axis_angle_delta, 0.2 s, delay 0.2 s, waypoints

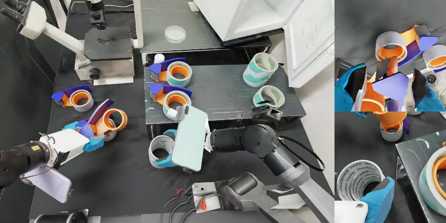R 161 -51 137, 30 62 -72, 90 -43 0, 86. L 251 174 130, 49 -25 -83, 59 80 11, 57. Camera -3 5 714, 45 -14 -88, -18 -98 7

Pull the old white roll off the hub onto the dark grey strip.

right position: 0.2 0.3 -0.9; rotation: 0.88 -0.36 -0.30 1.5; gripper: 5.8
left position: -0.1 0.0 -0.1; rotation: 0.51 -0.53 0.67 0.5; gripper: 2.4
